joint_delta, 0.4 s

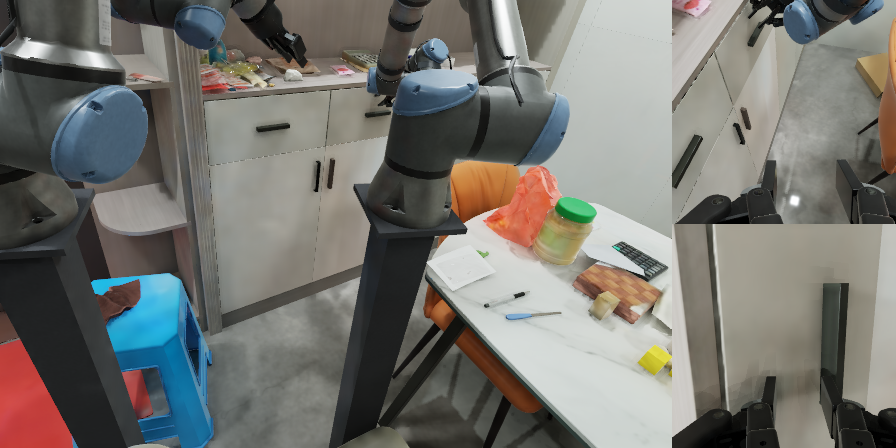R joints -103 -151 -82 4 113 64, 809 -528 -58, 66 24 -71, -67 -24 -71, 32. L joints -116 -106 -128 8 70 20, 429 -155 155, 42 -60 -68, -82 -58 0, 42. Camera -565 -3 394, 78 -24 -57, -22 -97 11

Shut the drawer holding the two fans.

R501497501500500501499 L500500500500500500499
